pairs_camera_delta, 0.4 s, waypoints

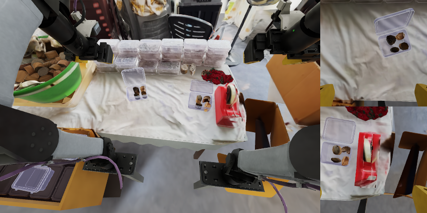R 318 -138 377, 11 17 98, 99 5 -12, 93. L -225 -166 452, 9 13 99, 99 6 -10, 81. Camera 550, -6 -58 -82

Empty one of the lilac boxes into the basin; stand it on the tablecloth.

L: position x=+22 y=+16 z=+65 rotation rx=+9.1 ry=-4.0 rz=-6.4 grip=-30
